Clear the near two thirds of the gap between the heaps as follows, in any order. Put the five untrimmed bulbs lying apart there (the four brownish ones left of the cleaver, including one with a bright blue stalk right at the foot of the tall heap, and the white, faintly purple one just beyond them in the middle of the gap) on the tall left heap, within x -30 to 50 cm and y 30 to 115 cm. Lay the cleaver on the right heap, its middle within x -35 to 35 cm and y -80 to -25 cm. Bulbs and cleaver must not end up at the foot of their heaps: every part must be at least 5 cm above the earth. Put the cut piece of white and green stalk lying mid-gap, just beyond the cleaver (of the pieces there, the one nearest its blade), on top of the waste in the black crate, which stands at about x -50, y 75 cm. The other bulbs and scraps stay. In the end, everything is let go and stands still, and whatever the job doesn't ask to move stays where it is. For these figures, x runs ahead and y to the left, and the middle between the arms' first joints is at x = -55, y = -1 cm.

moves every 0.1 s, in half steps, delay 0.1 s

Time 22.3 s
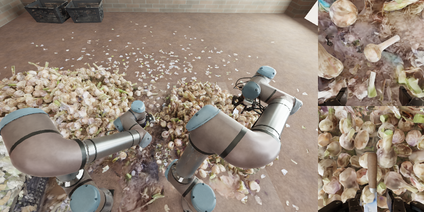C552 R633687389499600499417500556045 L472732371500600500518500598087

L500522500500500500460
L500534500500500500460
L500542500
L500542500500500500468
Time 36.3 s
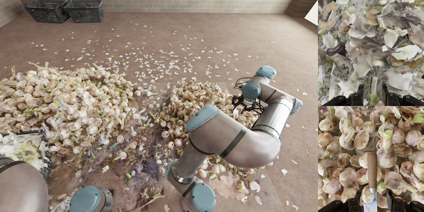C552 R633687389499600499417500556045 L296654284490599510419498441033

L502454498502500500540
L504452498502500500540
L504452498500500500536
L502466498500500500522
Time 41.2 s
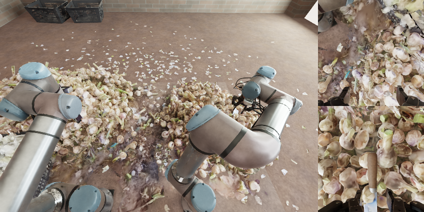C552 R633687389499600499417500556045 L393657354495600505412493546080

L649642716496514496500
L615610656498510498500
L653654678496512498500
L620622631498508498500
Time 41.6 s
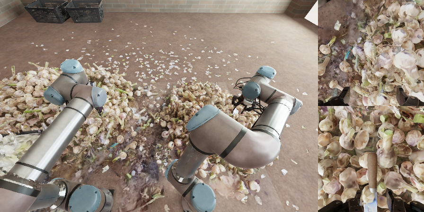C552 R633687389499600499417500556045 L408672378497600504414495551080

L660668649496512498500
L624632609496508498500
L659674620496512498500
L624636587496508498500
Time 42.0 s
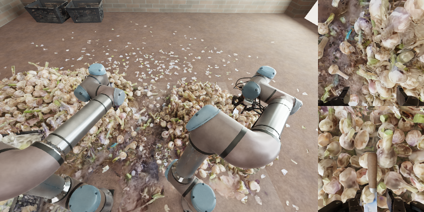C552 R633687389499600499417500556045 L425689395498600503416497555080

L650670589496510498500
L659688580496510498500
L629654561498508498500
L622650548498508498500
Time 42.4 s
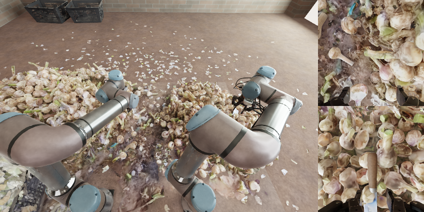C552 R633687389499600499417500556045 L442709406499600501419499558080

L593618533498506498500
L566582521
L541552512
L521528506
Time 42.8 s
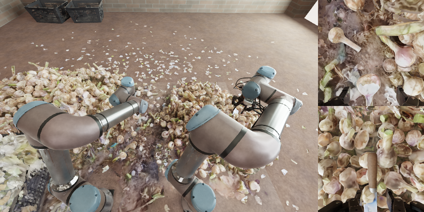C552 R633687389499600499417500556045 L454724411500600500420500560080

L512514505
L506506503
L502504502
L500500502
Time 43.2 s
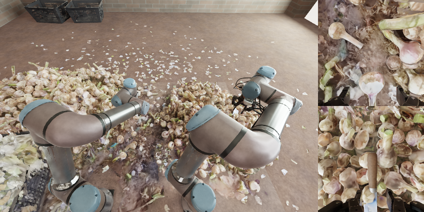C552 R633687389499600499417500556045 L456726411500600500420500561080

hold
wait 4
L498510500500500500507
L498522500500500500507
L498534500500500500507
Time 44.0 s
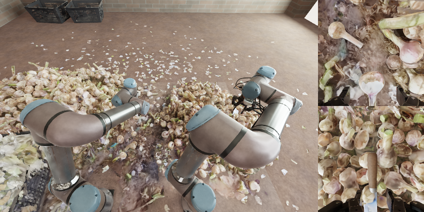C552 R633687389499600499417500556045 L457727411500600500420500561080

L498546500500500502507
L498552500
L498554500
L498554500
